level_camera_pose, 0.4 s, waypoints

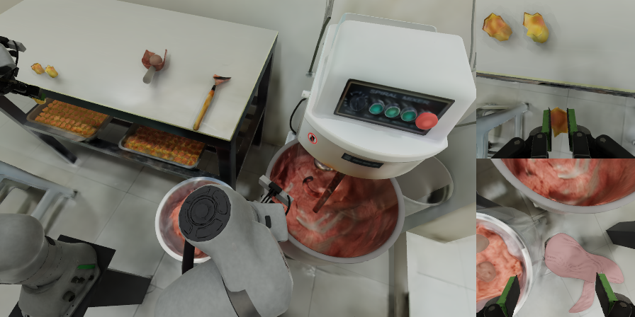R 45 592 141, 25 95 16, 73 -8 -68, 88. L -638 511 551, -7 86 50, 98 16 -15, 21. Camera 1353, 0 85 52, 100 0 0
R511648285525595516573492432088 L340628388493586550598516485021

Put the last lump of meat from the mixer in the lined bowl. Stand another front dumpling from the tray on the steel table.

L349607407507591542597504476021
